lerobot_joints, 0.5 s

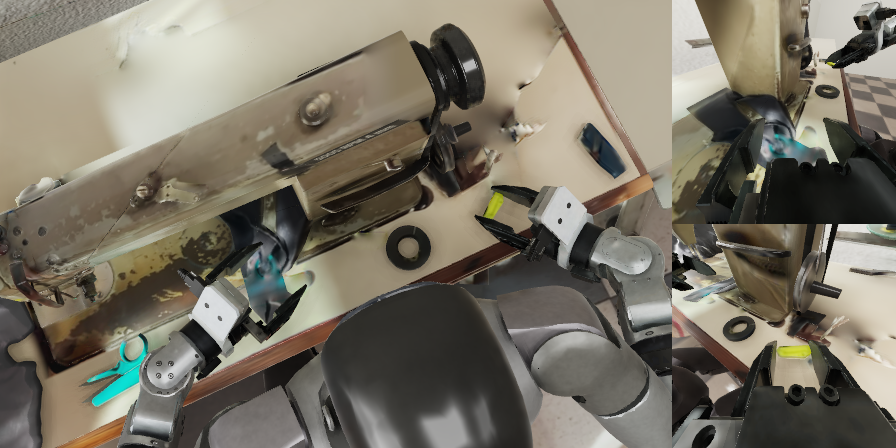R joints 45 -30 -22 -30 27 2 49, 145 -191 39, 72 55 -42, 61 -79 0, 36. L joints 20 61 -17 -25 -34 -16 -34, 166 72 39, 39 -89 -24, -92 -40 1, 67. Camera 30 52 912, 18 -7 -98, -36 -93 0
{"right_j1.pos": 45.1, "right_j2.pos": -29.6, "right_j3.pos": -22.4, "right_j4.pos": -30.1, "right_j5.pos": 26.9, "right_j6.pos": 2.2, "right_j7.pos": 48.6, "right_grip.pos": 44, "left_j1.pos": 20.5, "left_j2.pos": 61.1, "left_j3.pos": -16.7, "left_j4.pos": -24.9, "left_j5.pos": -33.5, "left_j6.pos": -15.6, "left_j7.pos": -33.8, "left_grip.pos": 82}

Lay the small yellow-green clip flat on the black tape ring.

{"right_j1.pos": 39.6, "right_j2.pos": -33.5, "right_j3.pos": -12.1, "right_j4.pos": -34.3, "right_j5.pos": 20.4, "right_j6.pos": 3.7, "right_j7.pos": 50.4, "right_grip.pos": 0, "left_j1.pos": 20.5, "left_j2.pos": 61.1, "left_j3.pos": -16.7, "left_j4.pos": -24.9, "left_j5.pos": -33.5, "left_j6.pos": -15.6, "left_j7.pos": -33.8, "left_grip.pos": 82}
